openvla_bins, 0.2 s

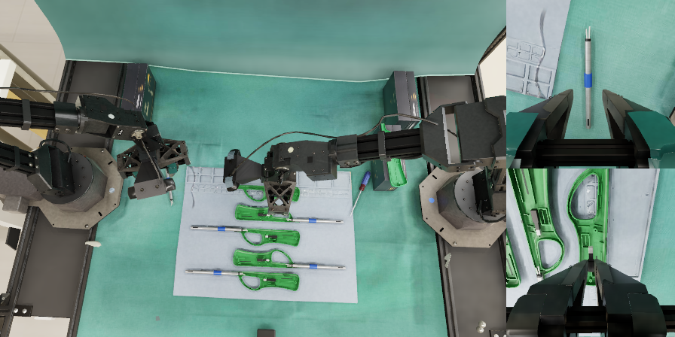R 59 49 878, 1 33 94, 5 -94 33, 5. L -214 17 875, 4 48 87, -97 22 -7, 28. Camera 890, 0 -33 -94

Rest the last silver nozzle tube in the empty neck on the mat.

126 129 132 128 129 128 0 128 132 139 128 128 128 109
